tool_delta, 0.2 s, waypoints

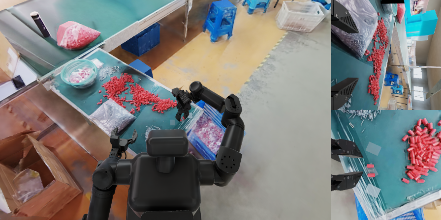R 133 1129 671, 0 100 -1, 90 0 43, 38. L -239 1082 570, 10 28 95, 99 2 -11, 108. Camera 1196, 1 84 55, 100 -1 0

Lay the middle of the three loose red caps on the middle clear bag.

R488504472499501500517
